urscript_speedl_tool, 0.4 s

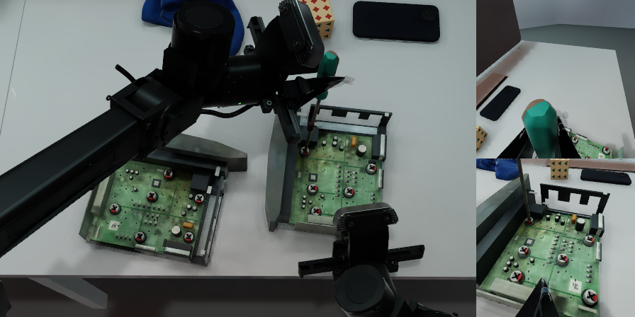R 140 791 223, -13 44 89, 99 2 14, 0. L 97 588 352, 93 28 24, 25 0 -97, 20. Camera 847, -2 93 38, 100 2 0

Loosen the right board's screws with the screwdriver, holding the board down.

speedl(in_tool([0.000, 0.000, 0.000, -0.03, 0.00, -0.01]), a=5) # right
rq_move(255) # right
speedl(in_tool([0.000, 0.001, 0.001, 0.67, 0.00, -0.18]), a=5) # left
rq_move(255) # left
